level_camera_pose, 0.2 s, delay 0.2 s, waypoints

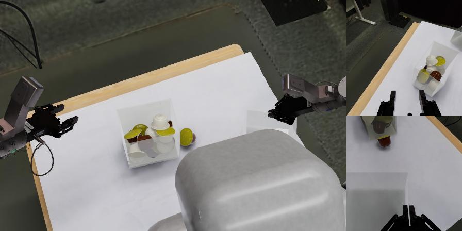R 290 1102 551, -68 72 10, 13 -1 99, 2. L -259 902 450, 53 57 62, 76 0 -65, 42. Camera 1208, 0 90 44, 100 0 0
R573775388432572510513499599002 L435726362553557562576500435042

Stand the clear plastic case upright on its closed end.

R573778389431572510514499599000
